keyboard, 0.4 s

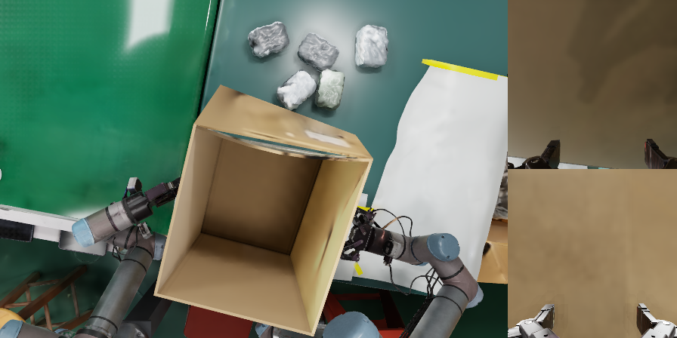R 199 1213 -224, -91 -30 30, 31 1 95, 88. L -216 1223 -101, 88 17 44, -6 96 -26, 87. Camera 1508, -2 100 -5, 100 2 0

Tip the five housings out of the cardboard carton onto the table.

esc
